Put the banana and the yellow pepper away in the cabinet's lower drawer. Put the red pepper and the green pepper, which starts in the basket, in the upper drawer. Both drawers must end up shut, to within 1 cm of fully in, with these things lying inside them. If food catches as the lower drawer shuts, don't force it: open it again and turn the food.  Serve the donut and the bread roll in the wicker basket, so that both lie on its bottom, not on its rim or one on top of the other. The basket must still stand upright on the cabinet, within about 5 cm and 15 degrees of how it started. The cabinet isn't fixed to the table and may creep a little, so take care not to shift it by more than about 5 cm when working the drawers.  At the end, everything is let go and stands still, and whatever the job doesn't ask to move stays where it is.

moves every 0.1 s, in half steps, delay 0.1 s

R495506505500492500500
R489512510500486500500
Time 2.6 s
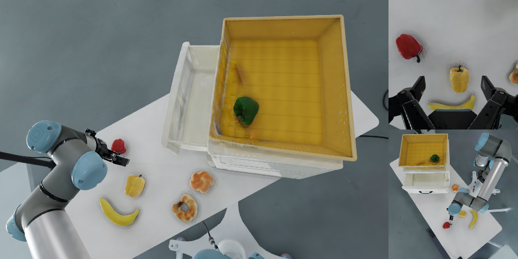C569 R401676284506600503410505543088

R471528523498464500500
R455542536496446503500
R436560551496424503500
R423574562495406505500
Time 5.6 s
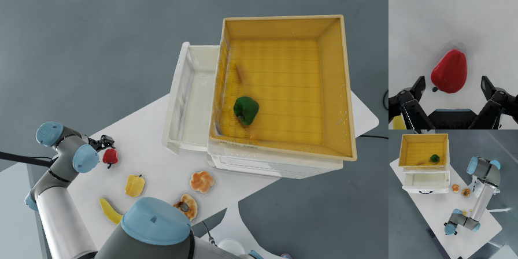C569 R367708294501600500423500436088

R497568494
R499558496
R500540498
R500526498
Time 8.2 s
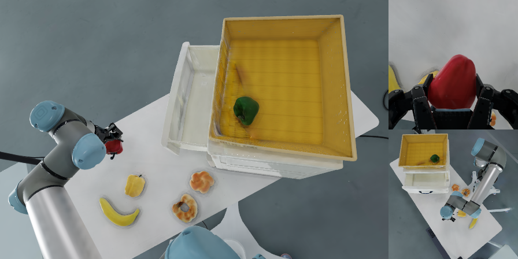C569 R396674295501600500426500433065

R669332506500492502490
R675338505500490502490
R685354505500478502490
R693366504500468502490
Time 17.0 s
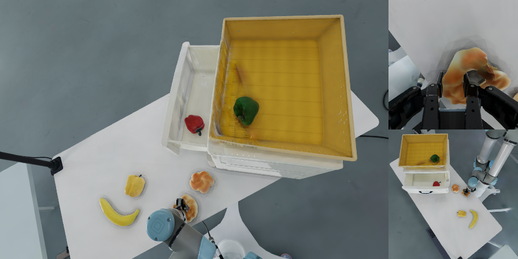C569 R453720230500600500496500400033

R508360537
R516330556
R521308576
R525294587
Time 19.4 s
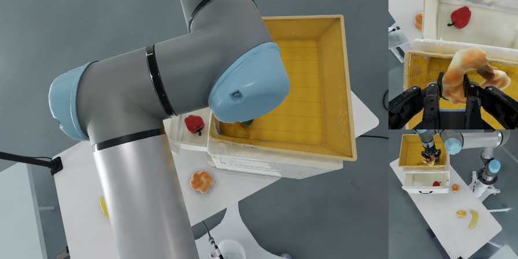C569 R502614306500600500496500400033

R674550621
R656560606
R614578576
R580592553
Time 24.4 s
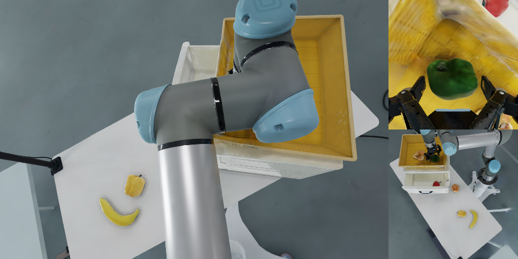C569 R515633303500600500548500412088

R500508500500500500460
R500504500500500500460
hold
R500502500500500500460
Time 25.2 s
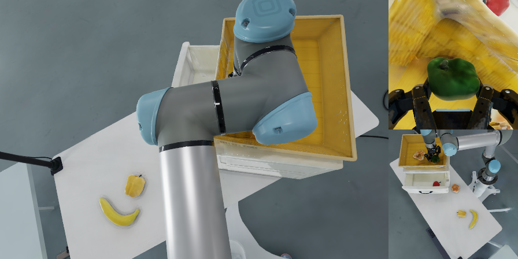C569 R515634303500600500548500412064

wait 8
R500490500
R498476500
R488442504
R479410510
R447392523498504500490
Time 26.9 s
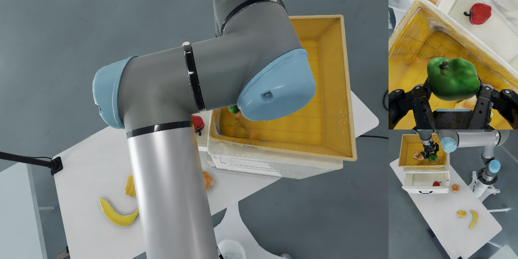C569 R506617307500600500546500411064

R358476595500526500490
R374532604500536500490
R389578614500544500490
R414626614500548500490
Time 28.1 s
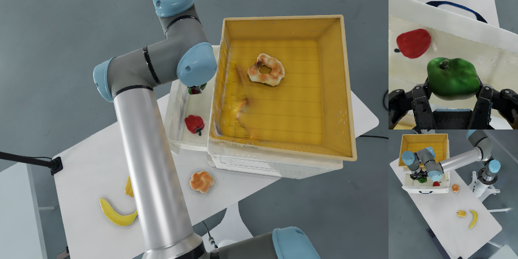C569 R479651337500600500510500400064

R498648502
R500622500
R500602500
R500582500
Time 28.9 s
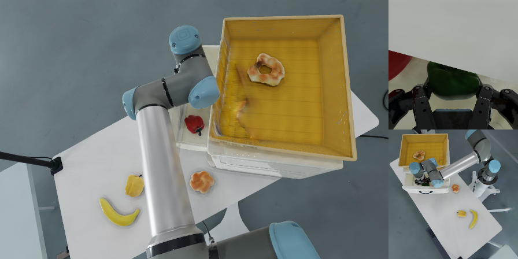C569 R479676337500600500509500400064

R500512500498500500517
R500508500498500500517
R500506500500500500517
R500504500500502500513
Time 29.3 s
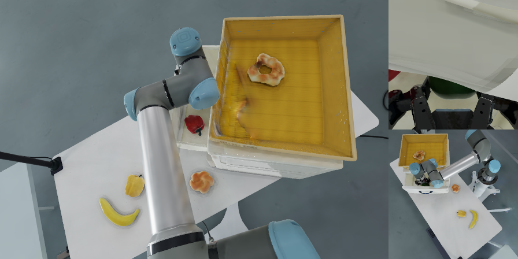C569 R479677337500600500509500400074

hold
hold
hold
hold
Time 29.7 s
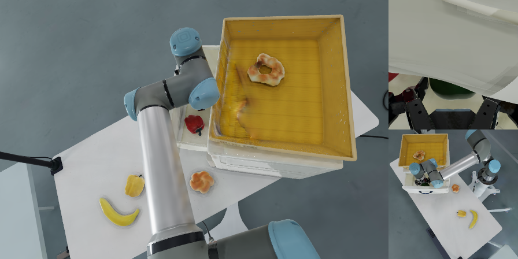C569 R478678337500600500509500400080

R500488500
R500474500
R500434500
R500396502
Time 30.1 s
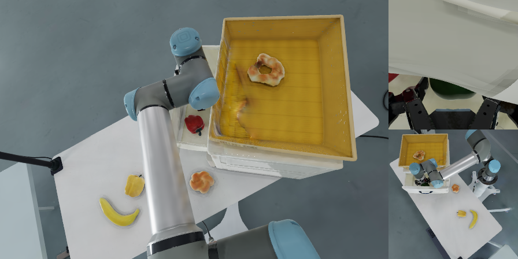C569 R479677337500600500508500400080

R499364496
R498342490
R492350465500494500507
R486360440500488500507
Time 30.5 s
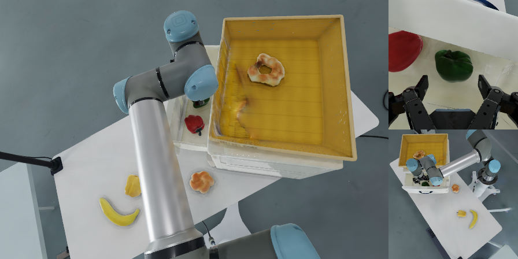C569 R479663337500600500508500400080

R474384393500480500507
R466402356500474500507
R458418323500468500500
R452428301500464500500
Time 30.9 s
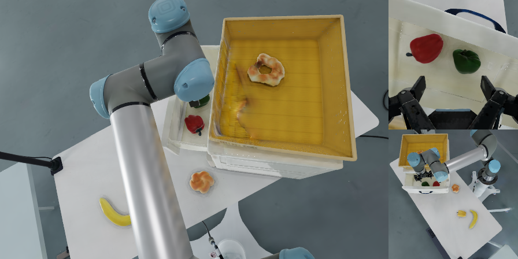C569 R476649326500600500515500401087

R450436289500462500500
R449442281500460500500
R453462279500458500500
R457482278500454500500
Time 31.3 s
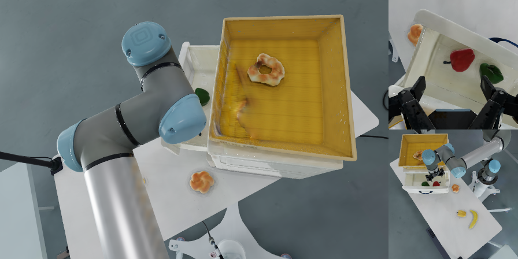C569 R470640302500600500530500404087

R468522297500458500500
R477556313500464500500
R490606345500474500500
R501644372500484500500
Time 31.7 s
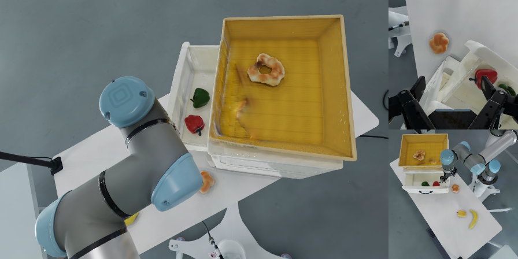C569 R465642277500600499545499411087

R513680409500490500500
R522702437
R528716461
R532722474
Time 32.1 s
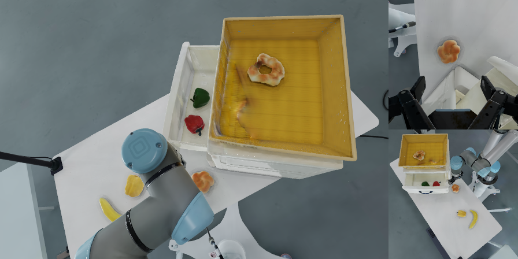C569 R466661265500600499550499413087

R534718484
R536714488
R533688490
R529666493
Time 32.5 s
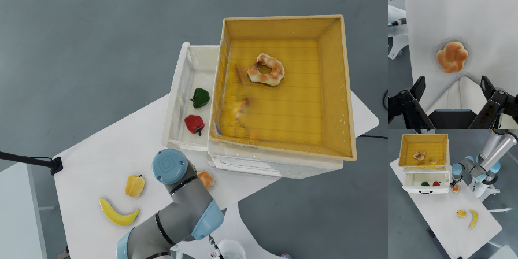C569 R469688263500600500550499414087

R523626494
R517594495
R512560498
R508534499
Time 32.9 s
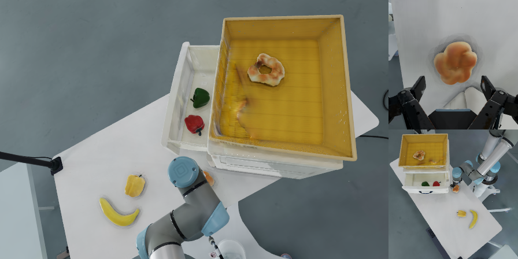C569 R472704262500600500550499414087

R504518499
R502508500
R500504500
hold
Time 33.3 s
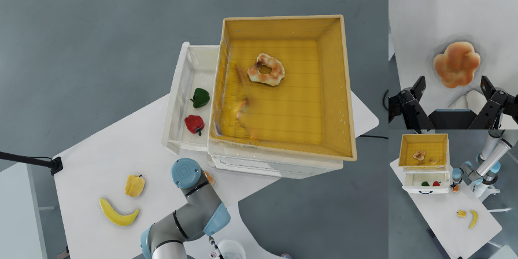C569 R473708262500600500550499414087

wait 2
R500512500
R500526500
R500548502
R500568502
R500572502
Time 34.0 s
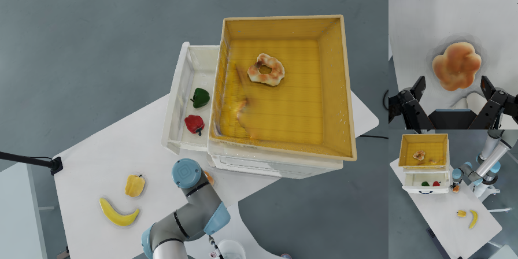C569 R473711262500600500550499414087

R502572502
R502562500
R502552500
R502536500
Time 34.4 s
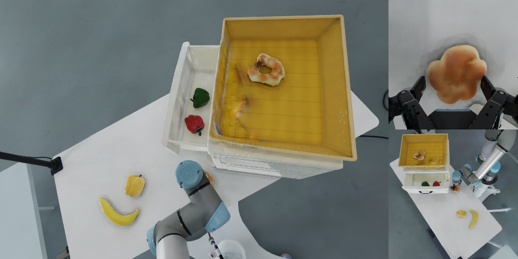C569 R473719262500600500551499414087

R502522500
R502512500500500500460
R502506500500500500460
R502502500500500500460
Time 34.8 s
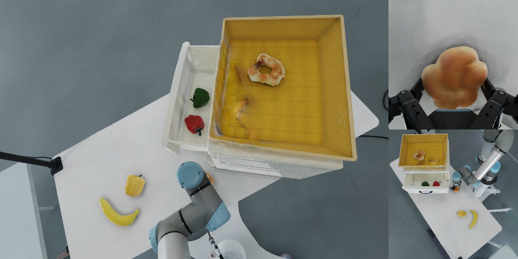C569 R473722262500600500551499414087

hold
R502500500500500500460
R502500500500500500460
R500500500500500500460
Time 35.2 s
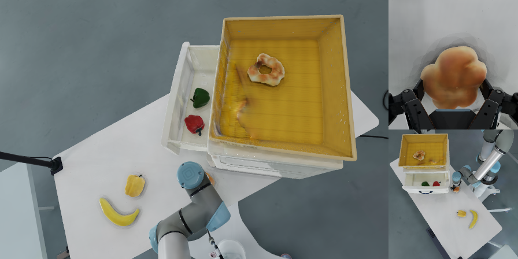C569 R473723262500600500551500414083

hold
R502486500
R502472500
R504436497
R506402499
R515360495
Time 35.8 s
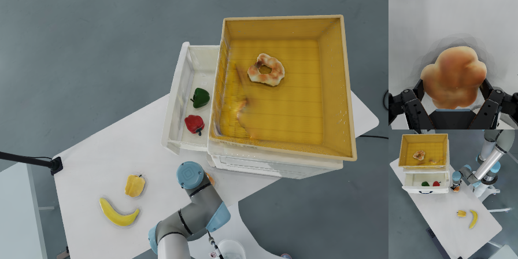C569 R473720262501600499551499414083

R523328490
R534304484
R541288479
R547278476
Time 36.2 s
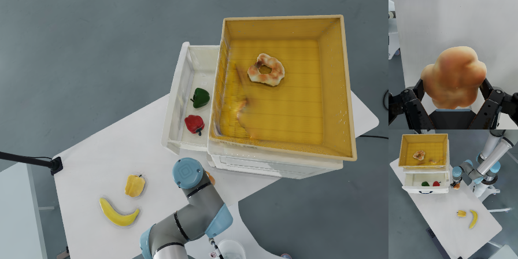C569 R475701261501600499551499414083

R548272474
R550270473
R550268473
R552270473
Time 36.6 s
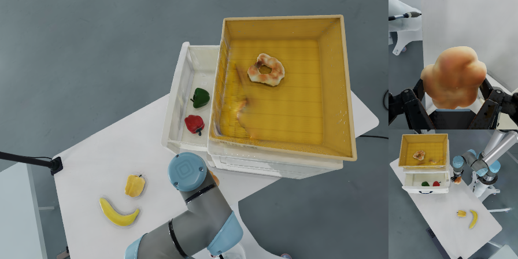C569 R481675259500600499551499414083

R552270473
R557270478
R560272486
R571284510
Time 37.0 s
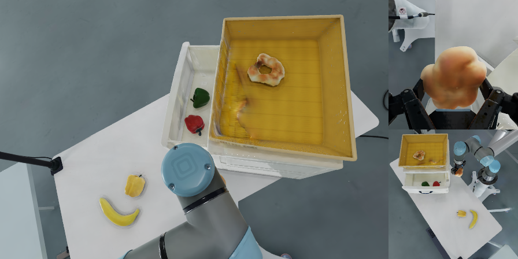C569 R487648256500600499551499414083

R580298531
R593332570
R604364598
R612410633
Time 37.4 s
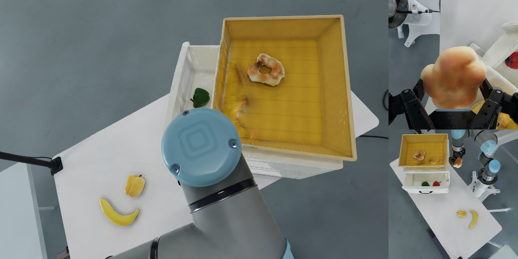C569 R496624260500600500551499414083

R616448659
R615488675
R612518684
R599546668
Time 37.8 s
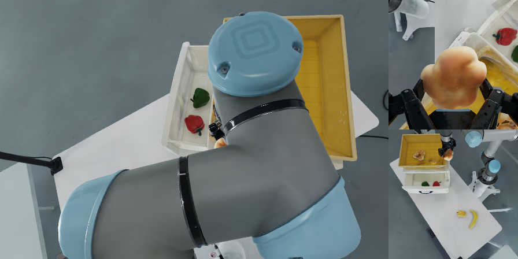C569 R509616278500600499551499414083

R586564650
R563582607
R543594572
R525594540
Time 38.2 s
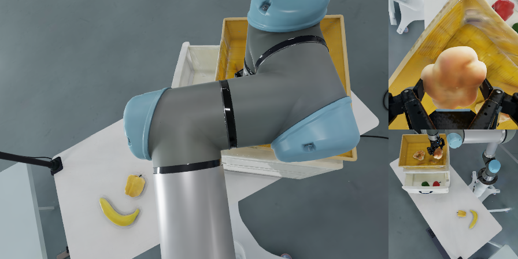C569 R519623296500600500551499414083

R514590520
R508576509
R505562503
R502542502
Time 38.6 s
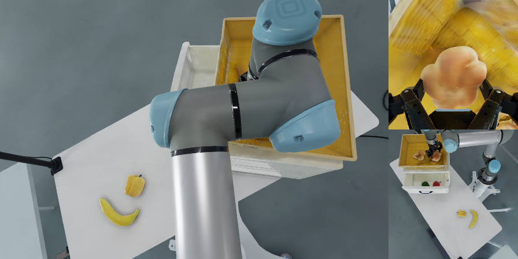C569 R521633300500600500551499414083

R502526500
R502512500500502502514
R502504498500502502505
R502500498500502500505
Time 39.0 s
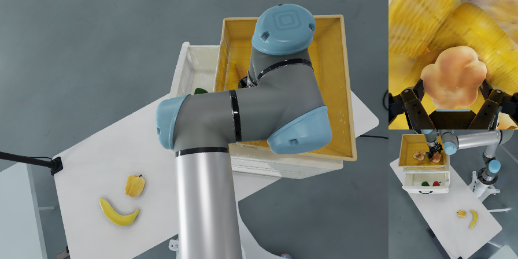C569 R521638300500600500551499414083

R500500498500500500505
hold
hold
hold
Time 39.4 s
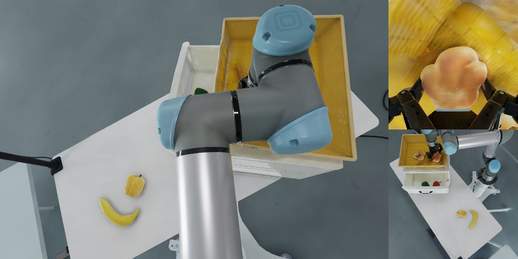C569 R521638300500600499550499414088

hold
R500482500
R500468500
R488436502502502500500
R477410506
R440404516501510496500
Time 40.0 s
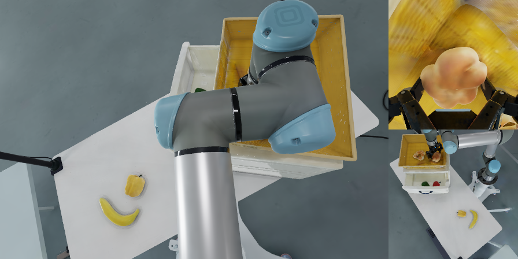C569 R521635300500600500551500414088

R409406525503518491500
R367416539502526488500
R334424548503532483500
R309436557503536481500
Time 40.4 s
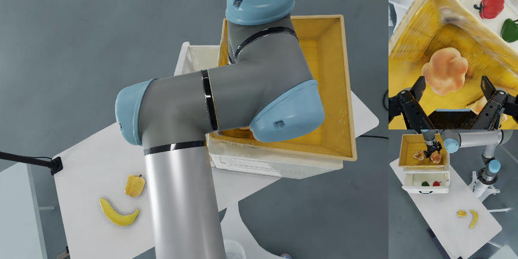C569 R511623303503600500545499411088

R293446561503540479500
R286470568505544479500
R285492575504546477500
R295534581504548477500
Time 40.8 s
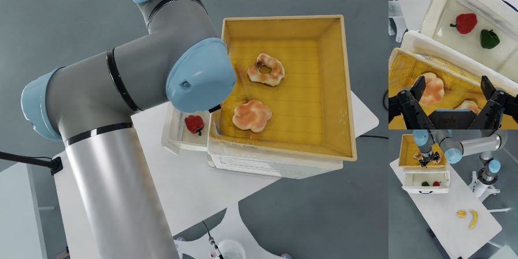C569 R488617310511599500530497405088

R305568585506550475500
R330610587506550475500
R353642588506548475500
R382666583504544477500
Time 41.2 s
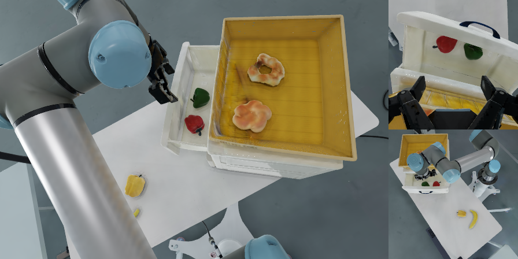C569 R465623320521598499510497401088

R406680579505542479500
R429674571503536481500
R447662562503532483500
R479630544502524488500
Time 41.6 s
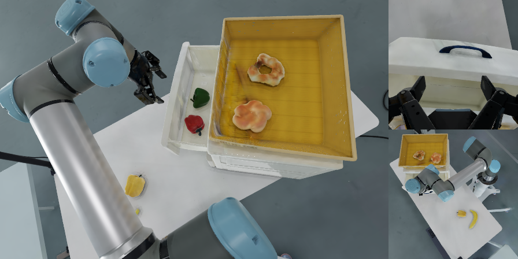C569 R452643330530595496493498400088

R503600530503518491500
R537566514501512496500
R563542502500506498500
R596524492
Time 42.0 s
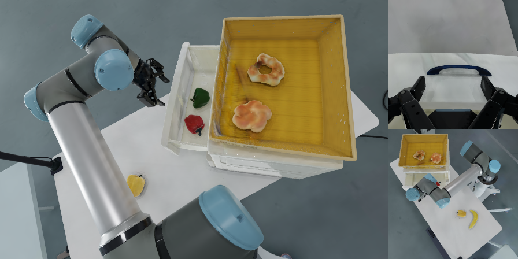C569 R451656334533594495484500401088

R617508484
R631502480
R640500476
R626498479
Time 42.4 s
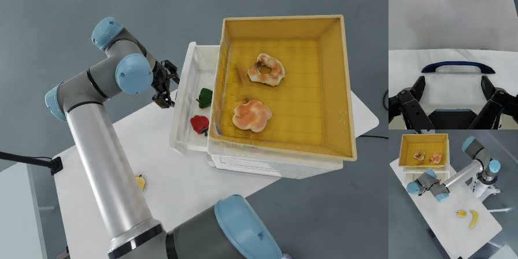C569 R463659333533594494484500401088

R610498481
R589498485
R573498488
R559498490
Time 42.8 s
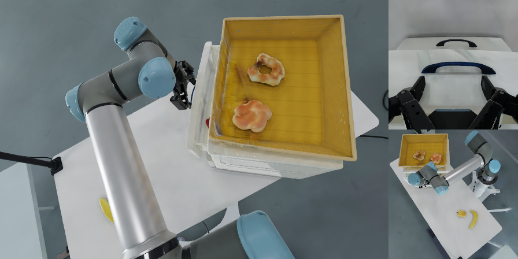C569 R477658330533594494484499401088

R551498491
R536498494
R526498496
R516498497
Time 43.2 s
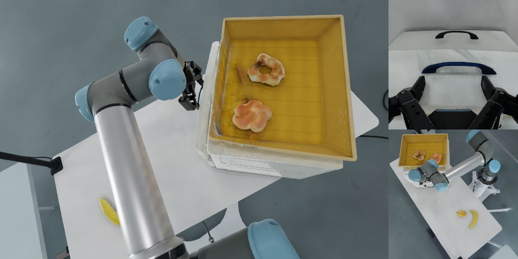C569 R482658329533594494484499401088

R510498498
R506498499
R506498499
R506500499
R504500499
R504500499
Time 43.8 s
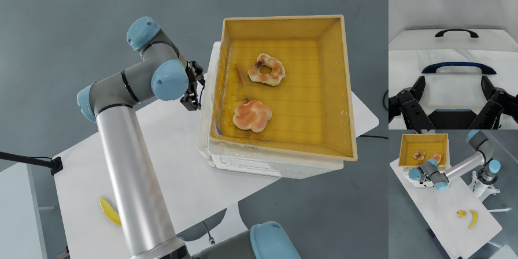C569 R484658329533594494484500401088

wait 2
R488500504
R477500506
R449510511506506497500
R421520515512508496500
R410542519531522491500
R408558522550536485500
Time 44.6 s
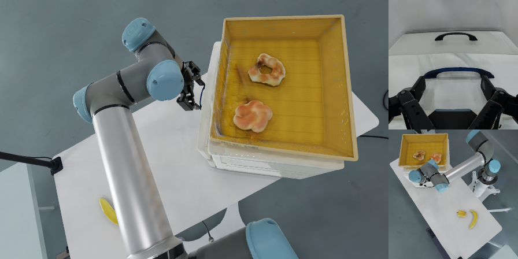C569 R480659330534594495482502402088

R418576518566548481494
R428582516578556479494
R439584512583560478484
R449584509587562477484
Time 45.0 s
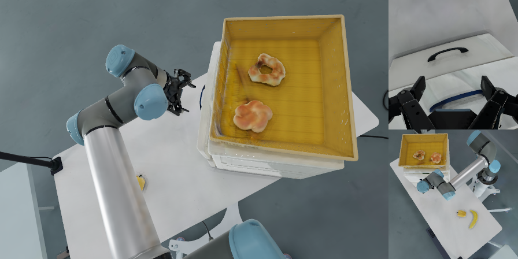C569 R470667332542590511466527410085

R458582505589562477479
R466578502589562477479
R479582495589562477478
R490592488589562477479
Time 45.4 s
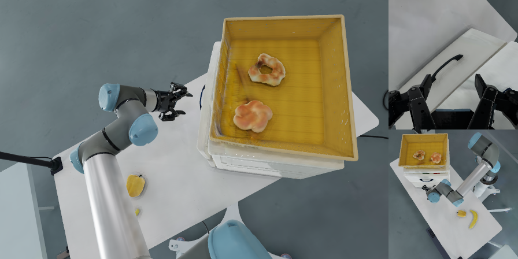C569 R465677333556578529450560437066

R511588480589560477478
R528582473589560475479
R542570475580554478477
R553560479570546480478
